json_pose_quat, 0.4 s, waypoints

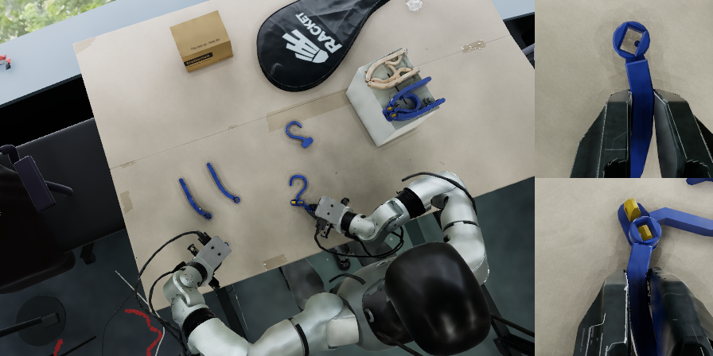R 212 53 19, 55 55 -63, 70 -71 0, 10. L 188 312 39, 19 -40 -90, -90 -44 1, 10. Camera 172 190 942, 17 -7 -98, -36 -93 0
{"right": {"position": [0.212, 0.053, 0.019], "rotation": [0.163, -0.835, -0.344, -0.398], "gripper": 0.010}, "left": {"position": [0.188, 0.312, 0.039], "rotation": [0.122, 0.826, -0.516, 0.190], "gripper": 0.010}}

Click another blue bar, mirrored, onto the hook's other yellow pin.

{"right": {"position": [0.206, 0.049, 0.003], "rotation": [0.161, -0.838, -0.352, -0.385], "gripper": 0.000}, "left": {"position": [0.188, 0.311, 0.040], "rotation": [0.121, 0.825, -0.518, 0.190], "gripper": 0.000}}
